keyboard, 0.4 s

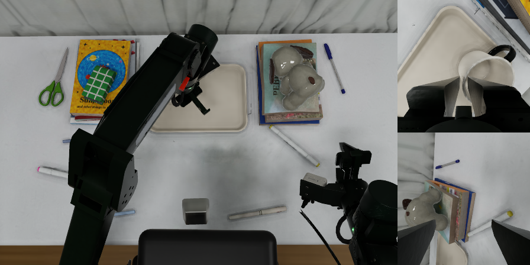R 291 714 131, 6 62 79, 13 78 -62, 70. L -59 781 309, -14 98 13, -63 -19 75, 12. Camera 843, -1 97 26, 100 1 0

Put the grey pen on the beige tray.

R> d23 f24 w65 k12 e15 j24 x35 L> a2 r13 s4 z12
